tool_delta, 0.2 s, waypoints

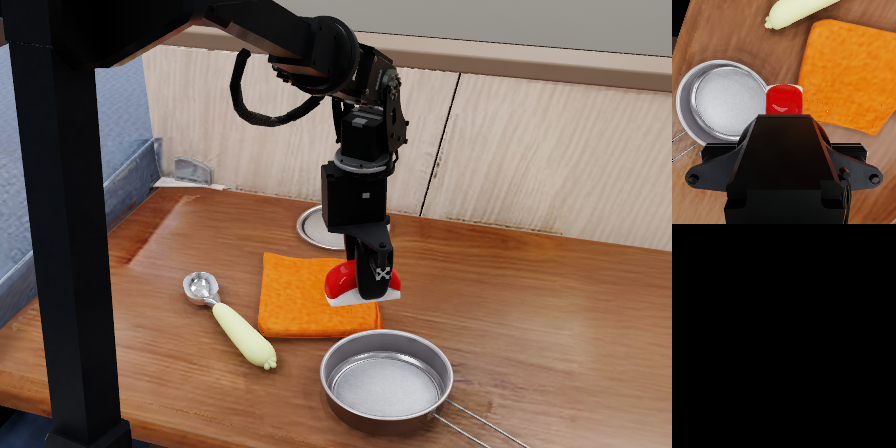R 26 339 503, 1 100 0, -21 0 98, 30. Camera 419, 0 50 87, 100 0 0

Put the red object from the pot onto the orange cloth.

R506526499500500500494
